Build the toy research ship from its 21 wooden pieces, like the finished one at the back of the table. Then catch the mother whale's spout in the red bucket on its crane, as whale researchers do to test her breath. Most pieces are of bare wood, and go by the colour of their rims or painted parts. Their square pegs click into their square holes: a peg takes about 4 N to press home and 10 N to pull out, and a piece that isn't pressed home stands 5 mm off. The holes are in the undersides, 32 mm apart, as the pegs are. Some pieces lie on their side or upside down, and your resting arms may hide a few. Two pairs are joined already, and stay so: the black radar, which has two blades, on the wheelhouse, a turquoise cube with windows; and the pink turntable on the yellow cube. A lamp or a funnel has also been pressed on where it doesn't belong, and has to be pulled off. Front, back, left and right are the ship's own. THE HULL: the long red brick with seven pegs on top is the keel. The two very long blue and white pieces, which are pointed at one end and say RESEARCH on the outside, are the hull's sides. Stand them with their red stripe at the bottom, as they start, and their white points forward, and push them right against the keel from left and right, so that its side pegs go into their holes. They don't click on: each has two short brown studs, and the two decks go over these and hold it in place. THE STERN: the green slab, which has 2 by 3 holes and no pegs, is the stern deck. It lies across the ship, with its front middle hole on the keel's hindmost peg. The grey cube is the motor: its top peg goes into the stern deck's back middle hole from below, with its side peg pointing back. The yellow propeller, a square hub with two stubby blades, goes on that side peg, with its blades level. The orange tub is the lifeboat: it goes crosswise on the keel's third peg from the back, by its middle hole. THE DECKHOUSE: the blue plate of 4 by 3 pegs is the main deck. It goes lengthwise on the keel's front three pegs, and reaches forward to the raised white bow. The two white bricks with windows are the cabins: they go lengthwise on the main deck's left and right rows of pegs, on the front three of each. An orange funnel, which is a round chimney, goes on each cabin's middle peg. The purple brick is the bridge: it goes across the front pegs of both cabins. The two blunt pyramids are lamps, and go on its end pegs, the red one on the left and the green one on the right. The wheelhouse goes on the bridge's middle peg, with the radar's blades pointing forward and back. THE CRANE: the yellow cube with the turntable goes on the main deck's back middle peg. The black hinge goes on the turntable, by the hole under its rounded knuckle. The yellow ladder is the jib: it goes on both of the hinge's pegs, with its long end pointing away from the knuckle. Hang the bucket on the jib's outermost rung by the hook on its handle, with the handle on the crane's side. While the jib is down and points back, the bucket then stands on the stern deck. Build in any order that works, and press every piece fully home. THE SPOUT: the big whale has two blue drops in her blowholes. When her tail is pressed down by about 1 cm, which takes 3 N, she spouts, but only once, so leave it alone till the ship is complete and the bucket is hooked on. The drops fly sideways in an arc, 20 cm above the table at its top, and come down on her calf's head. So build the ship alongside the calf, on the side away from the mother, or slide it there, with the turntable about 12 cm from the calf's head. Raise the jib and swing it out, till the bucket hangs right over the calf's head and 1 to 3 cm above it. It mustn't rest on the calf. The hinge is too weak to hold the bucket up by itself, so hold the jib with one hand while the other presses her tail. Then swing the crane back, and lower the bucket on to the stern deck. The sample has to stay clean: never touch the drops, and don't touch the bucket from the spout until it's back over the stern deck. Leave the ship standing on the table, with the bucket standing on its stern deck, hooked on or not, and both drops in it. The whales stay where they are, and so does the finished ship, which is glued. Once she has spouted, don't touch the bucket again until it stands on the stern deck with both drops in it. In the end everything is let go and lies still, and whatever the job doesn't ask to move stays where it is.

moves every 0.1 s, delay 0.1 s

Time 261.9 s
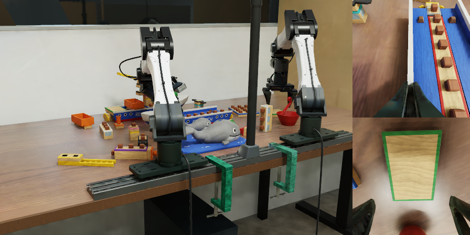C514 R613581629500600501600500503088 L508580606568561541550502414007

L501498498
L501498499
hold
hold
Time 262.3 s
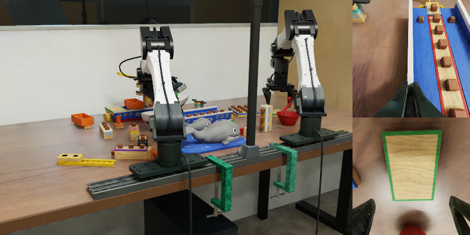C514 R613581629500600501600500503088 L508580606568561541550502413007

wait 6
R500500500500500500509 L501499500501500500523
R500500500500500500509 L500499500501500500523
R500500500500500500505 L501498501500500499516
L499497503
L499497503
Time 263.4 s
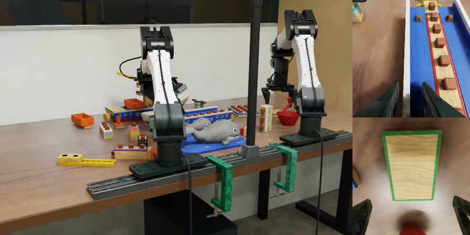C514 R613581629500600501600500503096 L508580605568561540549501413029

L499497503
L499497503
L499497503
R498499501500502500500 L496495501
R496498503500505499500 L493493500
R491495506500512498500 L491491500
R487493510501517497500 L489488499
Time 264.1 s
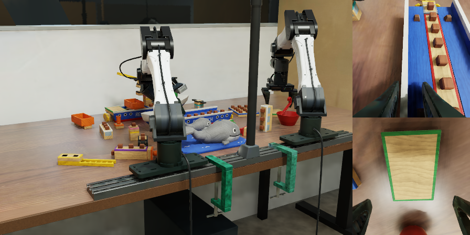C514 R613580629500600501600500499096 L509580604569561538549499413029

R481492513501522496500 L485485499503500501500
R479494512500525496500 L481481499504500501500
R480497511500528495500 L475474497505499501500
R480497512501529495500 L471469496506499501500
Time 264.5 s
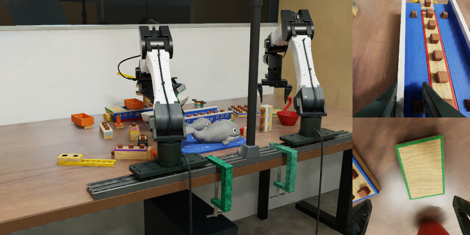C514 R606576633503600502598497479096 L506580601569563536549496413029

R481498511501528494500 L465465492504496502526
R482499510502527494500 L461463490503494503526
R487502507502523495500 L466468493503494503512
R486502507502523495500 L463474491499489504500
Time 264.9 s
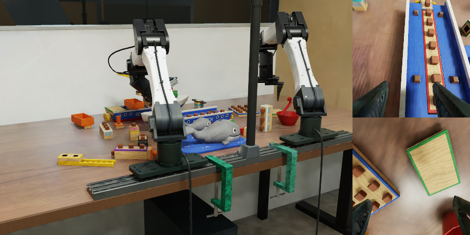C514 R599575635507600502590494457096 L496571597566565538554495416055

R484502507502525495500 L461482487494485505500
R480502508503527494500 L458487483490481506500
R477502507504528494500 L457490482488478506500
R478502506505529494500 L458494480487476506500
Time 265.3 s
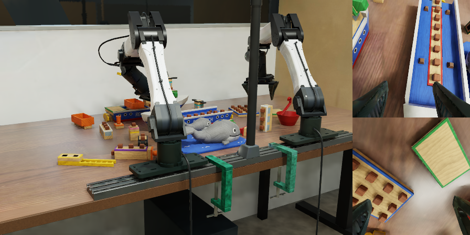C514 R594574637511599502579492440096 L488567593558570541564493423055

R479502506506529494500 L459496478486475505500
R479501505506530493500 L459498476486475505500
R479501504506530493500 L458499475487474505500
R479501504507529494500 L459500473487474505500
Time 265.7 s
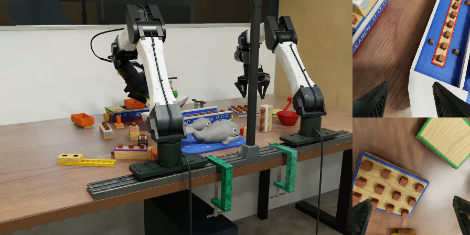C514 R586573638516599503561492421096 L477565587544579542579487440055

R479500504508529494500 L460500471487473505500
R480501503509529494500 L461501470488473505500
R480503502509529494500 L461501469488473505500
R488515502507524495500 L461503467489473506500
